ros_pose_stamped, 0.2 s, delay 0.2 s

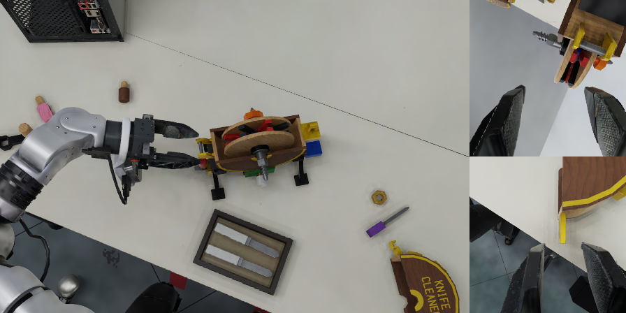R 154 -350 66, 42 28 -86, 54 -84 -1, 28. L 321 119 182, 33 -90 -30, 83 43 -36, 49. Camera 105 -38 942, 28 11 -95, 37 -93 0
right_pose: {position: {x: 0.1535, y: -0.3504, z: 0.0662}, orientation: {x: -0.926, y: -0.272, z: -0.251, w: 0.079}}
right_gripper: {position: 0.0276}
left_pose: {position: {x: 0.3205, y: 0.1187, z: 0.1818}, orientation: {x: 0.325, y: 0.736, z: -0.426, w: 0.412}}
left_gripper: {position: 0.0485}

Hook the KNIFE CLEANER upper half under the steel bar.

right_pose: {position: {x: 0.1517, y: -0.3545, z: 0.0657}, orientation: {x: -0.929, y: -0.267, z: -0.246, w: 0.074}}
right_gripper: {position: 0.0272}
left_pose: {position: {x: 0.3205, y: 0.1187, z: 0.1816}, orientation: {x: 0.325, y: 0.736, z: -0.427, w: 0.413}}
left_gripper: {position: 0.0495}
